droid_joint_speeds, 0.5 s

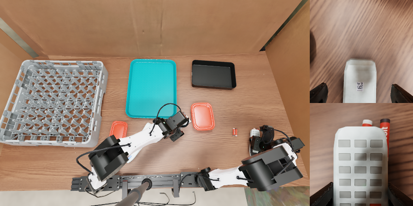R joints -69 108 61 -32 -23 -56, 181 -574 25, 42 -8 -90, -20 -98 0, 46. L joints -57 116 81 -33 -1 0, 253 -140 57, 20 -31 -93, -85 -53 0, 63. Camera 54 -33 945, 37 0 -93, -4 -100 -1

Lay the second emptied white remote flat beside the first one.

[0.04, -0.28, -0.01, -0.24, -0.12, 0.09, 0.98, 0.00, 0.00, 0.00, 0.00, 0.00, 0.00, 0.32]
